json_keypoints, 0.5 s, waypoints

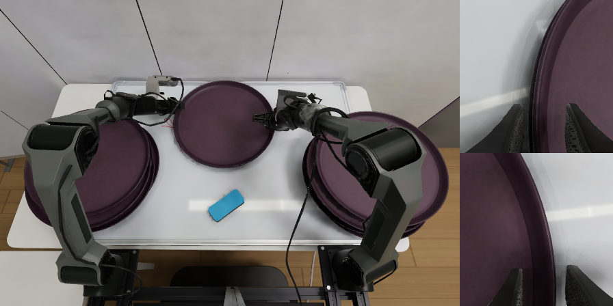R 441 -159 44, 43 5 -90, -10 -99 -10, 26. L 517 173 47, 50 -48 -72, -32 -88 36, 25. Camera -1 -2 761, 42 -1 -91, -2 -100 0
{"right": {"points": [389.3, -165.4, 151.7, 443.1, -136.6, 45.9, 438.6, -182.2, 41.2]}, "left": {"points": [456.8, 230.9, 133.2, 510.3, 153.8, 55.2, 524.5, 192.8, 39.0]}}

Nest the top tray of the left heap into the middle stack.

{"right": {"points": [389.0, -167.7, 151.9, 443.7, -137.4, 46.8, 436.6, -183.9, 40.4]}, "left": {"points": [455.4, 230.4, 132.2, 509.5, 152.5, 55.2, 523.0, 192.8, 37.7]}}
